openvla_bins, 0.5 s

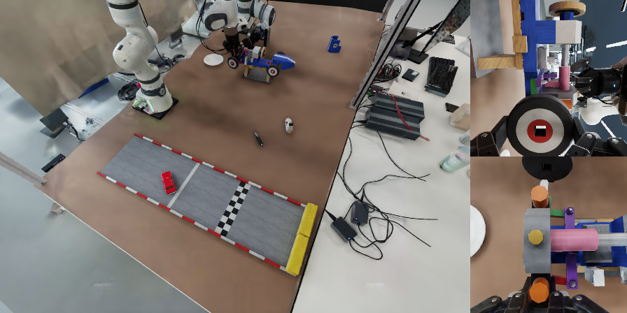R 0 -615 1289, 11 33 94, 93 31 -22, 23. L 76 -736 1393, -48 73 -48, -1 -56 -83, 76. Camera 869, -2 -56 -83

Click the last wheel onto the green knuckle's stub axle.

128 128 128 128 128 128 0 128 128 128 128 128 128 107
